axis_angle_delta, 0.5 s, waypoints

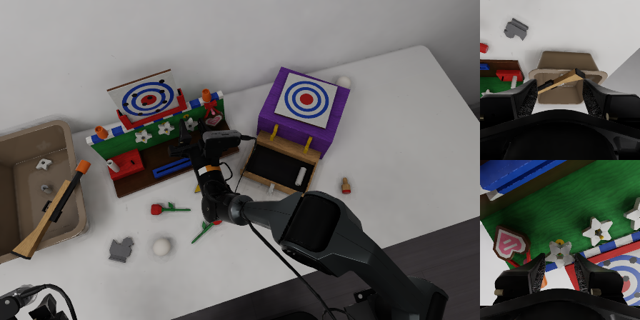R 517 -3 113, 100 5 -8, -1 92 40, 40. L 199 331 209, 61 12 -79, -17 99 2, 55. Camera 130 -7 767, 37 -11 -92, -30 -96 0

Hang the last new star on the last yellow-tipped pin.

right position: 0.9 0.1 -0.1; rotation: -0.66 -0.74 0.13 0.2; gripper: 3.4
left position: 0.0 0.0 0.0; gripper: 5.6
